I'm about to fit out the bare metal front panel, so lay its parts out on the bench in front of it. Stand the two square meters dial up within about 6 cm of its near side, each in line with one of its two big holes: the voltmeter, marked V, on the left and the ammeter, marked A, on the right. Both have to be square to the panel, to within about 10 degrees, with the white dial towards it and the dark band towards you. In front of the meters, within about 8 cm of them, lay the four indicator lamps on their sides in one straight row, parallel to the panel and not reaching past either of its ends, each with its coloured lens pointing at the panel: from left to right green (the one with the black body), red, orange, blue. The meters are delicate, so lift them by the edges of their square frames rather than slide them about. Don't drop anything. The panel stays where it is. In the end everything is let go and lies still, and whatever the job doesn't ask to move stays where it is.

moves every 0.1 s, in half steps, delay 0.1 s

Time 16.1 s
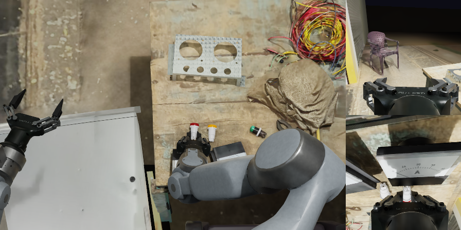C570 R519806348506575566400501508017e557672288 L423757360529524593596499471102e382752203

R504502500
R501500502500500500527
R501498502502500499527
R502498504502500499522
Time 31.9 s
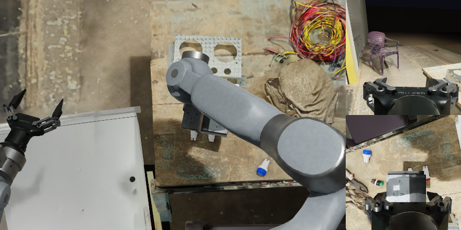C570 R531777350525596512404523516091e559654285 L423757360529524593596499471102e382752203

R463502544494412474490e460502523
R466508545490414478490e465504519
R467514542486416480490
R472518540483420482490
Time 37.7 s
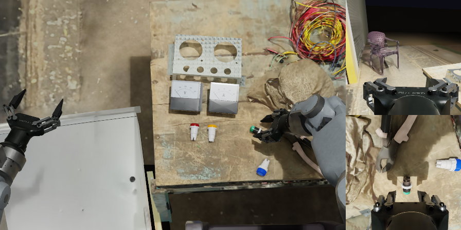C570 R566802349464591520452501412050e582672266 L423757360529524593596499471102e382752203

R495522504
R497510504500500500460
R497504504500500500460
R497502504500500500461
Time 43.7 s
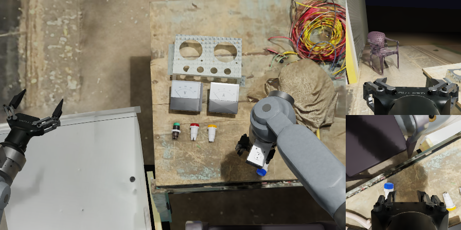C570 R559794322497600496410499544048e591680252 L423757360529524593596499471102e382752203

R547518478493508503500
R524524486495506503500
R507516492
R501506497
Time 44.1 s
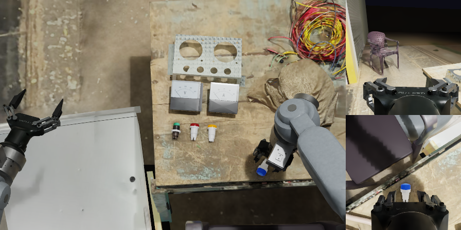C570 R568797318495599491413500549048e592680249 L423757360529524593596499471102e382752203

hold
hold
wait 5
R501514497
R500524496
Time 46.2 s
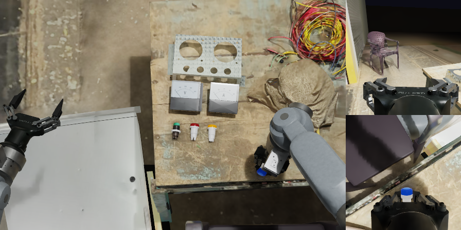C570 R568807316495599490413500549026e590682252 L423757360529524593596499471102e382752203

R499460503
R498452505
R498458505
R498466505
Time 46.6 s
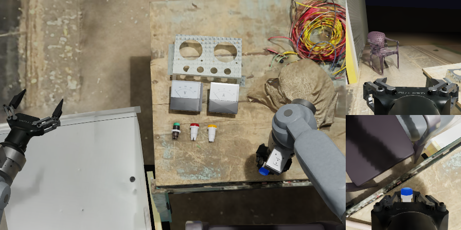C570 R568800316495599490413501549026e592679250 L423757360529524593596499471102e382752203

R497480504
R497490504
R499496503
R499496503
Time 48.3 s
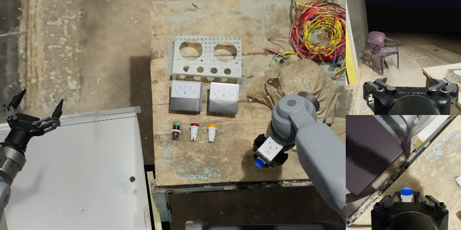C570 R564797322492599493432500574026e591679252 L423757360529524593596499471102e382752203

R473506541500592500490
R476506538500594500490e493538503
R474506539498592501490e493542499
R472508535499588503490
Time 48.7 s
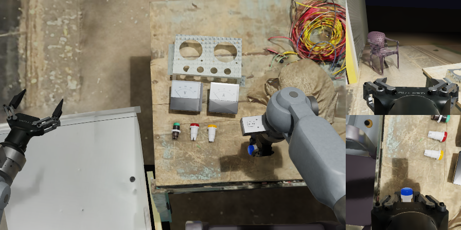C570 R558797330490599500496500600026e589684254 L423757360529524593596499471102e382752203

R475506536500582500490
R481506525500568500490
R480506523501556502490
R484508517500548500490
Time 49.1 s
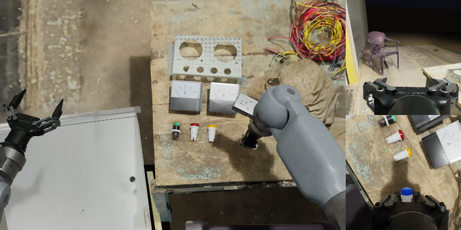C570 R554798337491599505546500589026e588689255 L423757360529524593596499471102e382752203

R507502519498548492490e456364585
R517502518498556490490e447384576
R518502520498560492490e447412565
R513504523498566492490e447438556
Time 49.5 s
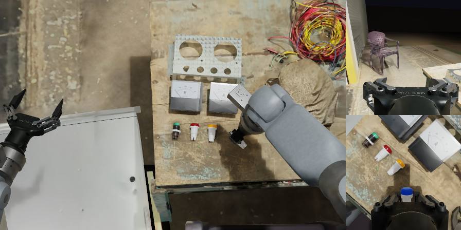C570 R547799341490599509576502565026e581670268 L423757360529524593596499471102e382752203

R506506526498568492490e454466544
R498510528497572495490
R491514528498572496490
R491522522499558498490
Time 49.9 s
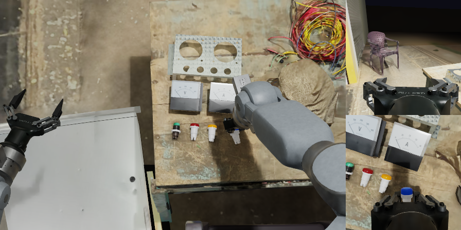C570 R547800347498599511598500518026e573664276 L423757360529524593596499471102e382752203

R488528517500542500490
R497528508502520499490e474504524
R501526502e473494522
R508516498
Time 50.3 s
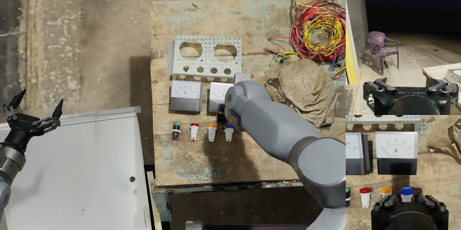C570 R544805350500599511600501493026e570668279 L423757360529524593596499471102e382752203

R505510502
R503506501
R501506497e492496506
R502502499500500500518e488492508
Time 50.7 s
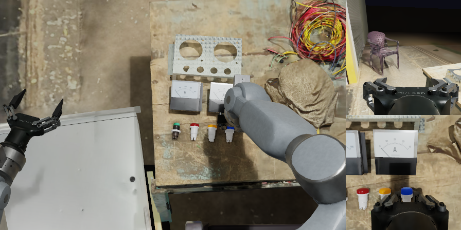C570 R545807350501599512600500493026e568668281 L423757360529524593596499471102e382752203

R503498501499500498518
R503498501499500498514
hold
R504500500
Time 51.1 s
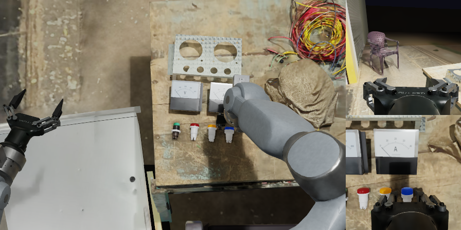C570 R544807350501599511600500493042e566667282 L423757360529524593596499471102e382752203

R504500500
R504500500
hold
hold
hold
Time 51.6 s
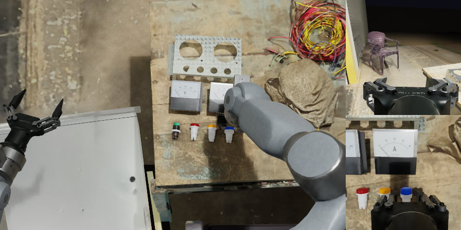C570 R545807350501599511600500493042e566666282 L423757360529524593596499471102e382752203

R500486500
R500474500
R505442496
R512418488
R538410473501500502540
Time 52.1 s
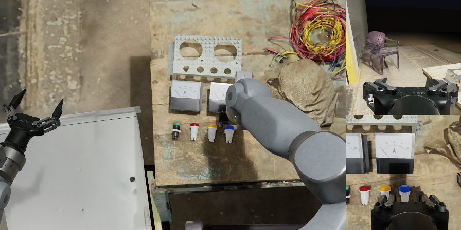C570 R546799349502599511600499493042e569661279 L423757360529524593596499471102e382752203

R559418452501500502540
R575442438499502503540e545438432
R571458440499502503530e535448439
R556478454499500498518
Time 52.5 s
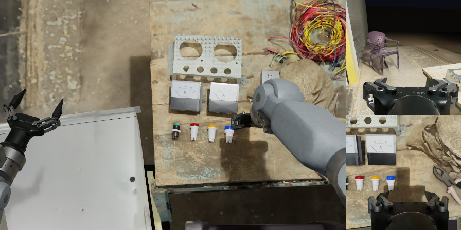C570 R559784340501599511600500493088e577649268 L423757360529524593596499471102e382752203

R532492469500500500508
R506498484e496484497
R501500493e491486504
hold
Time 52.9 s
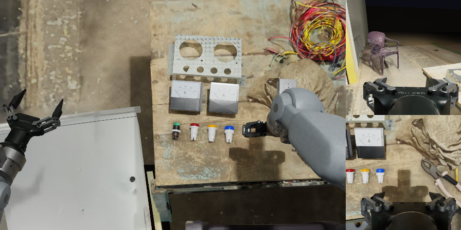C570 R565782335501599511600500493101e580645262 L423757360529524593596499471102e382752203

hold
hold
hold
hold
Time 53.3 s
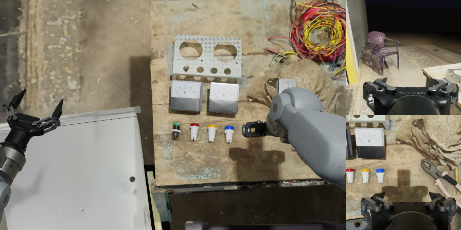C570 R565782335501599511600500493101e580644263 L423757360529524593596499471102e382752203

hold
hold
hold
hold
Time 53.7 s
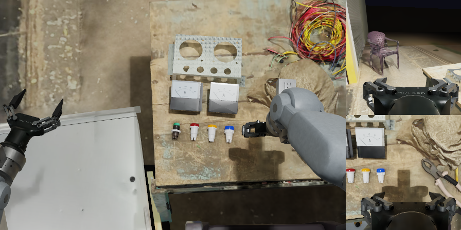C570 R565782335501599511600500493101e580644263 L423757360529524593596499471102e382752203

hold
hold
hold
hold
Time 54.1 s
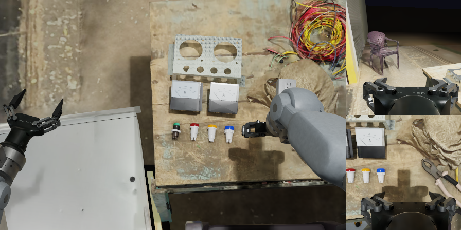C570 R565782335501599511600500493101e580644263 L423757360529524593596499471102e382752203

done
